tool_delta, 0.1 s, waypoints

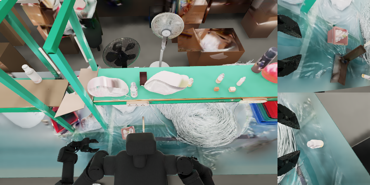R 396 1426 204, 20 95 26, -86 4 51, 62. L -396 1422 323, 62 76 18, 27 1 -96, 50. Camera 1591, -2 85 53, 100 2 0

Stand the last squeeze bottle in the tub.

R508510506495501499499 L500501501499500500501
